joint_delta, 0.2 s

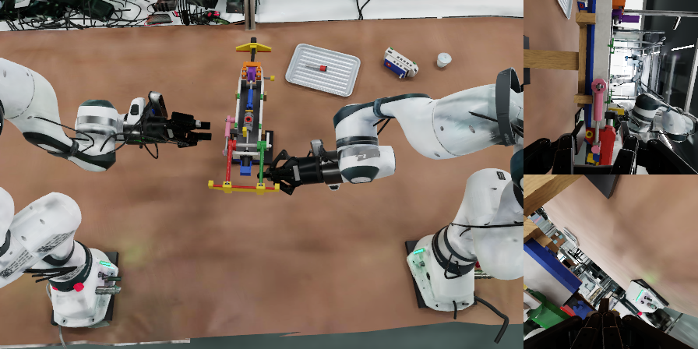R joints 83 -2 -22 -152 147 136 -29, 208 -4 210, 9 93 -34, -73 -17 -66, 0. L joints 42 11 -62 -152 -100 107 67, 332 144 252, -5 -100 -3, 6 -4 100, 49. Camera -271 20 1221, 43 -2 -90, -4 -100 0

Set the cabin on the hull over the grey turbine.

R495472500480491511497500 L500500500500500500500501
